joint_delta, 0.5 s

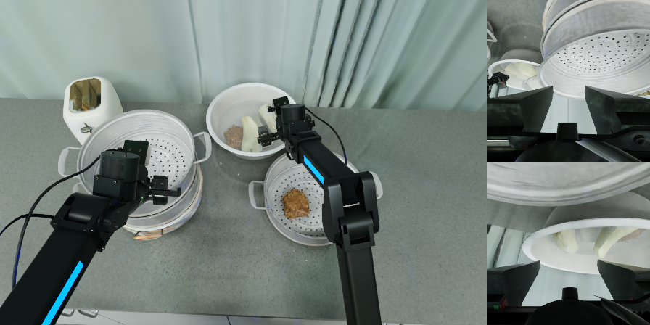R joints 11 141 111 -9 1 -6, 640 -123 135, 74 14 -65, -26 96 -9, 82. L joints -12 71 63 -39 -5 -6, 348 196 306, 65 -5 -76, 8 100 0, 40. Camera -5 -17 949, 54 1 -84, 0 -100 -1

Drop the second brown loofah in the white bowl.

R496398434289491563501 L500500500500500500501
